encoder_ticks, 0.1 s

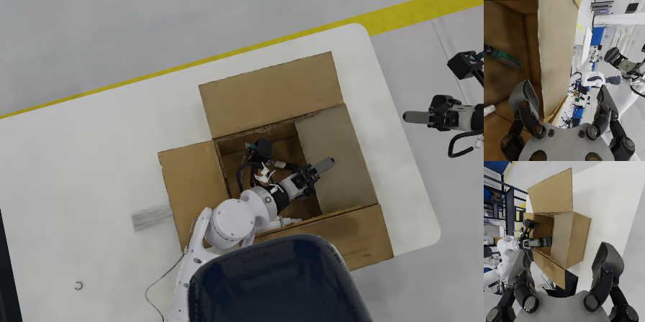R joints -64 -30 101 -88 14 -8 71, 444 -398 294, 52 62 -59, 14 -74 -66, 109. L joints 47 -94 -52 -79 9 21 -40, 406 -203 182, 27 -89 -36, 10 -34 93, 108. Camera 233 21 1309, 21 -6 -98, -29 -96 0
1315,1712,3202,1045,2211,1959,2861,109,2588,979,1452,1152,2147,2285,1594,108

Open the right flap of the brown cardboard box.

1372,1763,3153,1184,2213,1835,2858,109,2578,949,1462,1169,2156,2300,1605,109
